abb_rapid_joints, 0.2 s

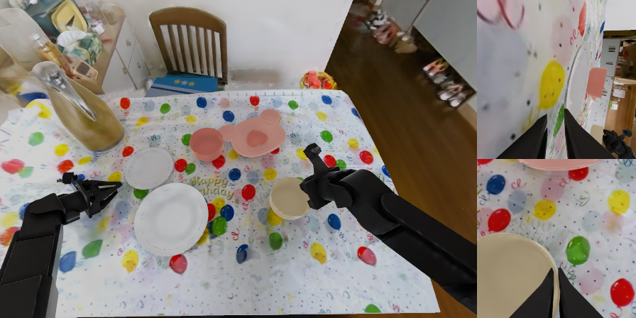R joints -7 37 44 -109 -37 -16 56, 444 -153 79, 39 30 -87, 49 -87 -8, 4. L joints -2 -24 20 61 87 -13 -67, 466 384 16, 63 -62 -47, 32 -34 88, 17. Torso joints 40. Base. Camera 219 23 605, 51 0 -86, 1 -100 0
T_ROB_R: MoveAbsJ [-6.9,37.2,43.6,-109.2,-36.6,-16.2,56.5], vmax, fine, tool0;
T_ROB_R: g_MoveTo 4.5;
T_ROB_L: MoveAbsJ [-2.5,-23.5,20.3,61.0,86.8,-12.8,-66.8], vmax, fine, tool0;
T_ROB_L: g_MoveTo 17.4;
Set_torso [40.0];
Set_base [0.0,0.0,0.0];

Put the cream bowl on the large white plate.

T_ROB_R: MoveAbsJ [-7.2,37.3,43.5,-109.4,-36.7,-16.2,56.5], vmax, fine, tool0;
T_ROB_R: g_MoveTo 0.0;
T_ROB_L: MoveAbsJ [-2.7,-23.4,20.0,60.9,86.8,-12.5,-67.3], vmax, fine, tool0;
T_ROB_L: g_MoveTo 18.6;
